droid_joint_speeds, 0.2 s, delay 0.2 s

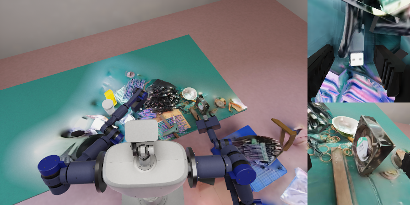R joints -122 68 108 -137 23 33 -10, 443 -414 146, 93 2 -37, 12 -96 25, 82. L joints 21 121 -65 -17 -9 81 -87, 598 70 17, 5 -3 -100, 76 -64 5, 36. Camera -158 -42 1349, 52 0 -85, -4 -100 -2

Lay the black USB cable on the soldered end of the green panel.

[0.00, 0.00, 0.00, 0.00, 0.00, 0.00, 0.00, 0.00, 0.04, -0.03, 0.00, -0.32, 0.01, 0.28, -0.03, 1.00]
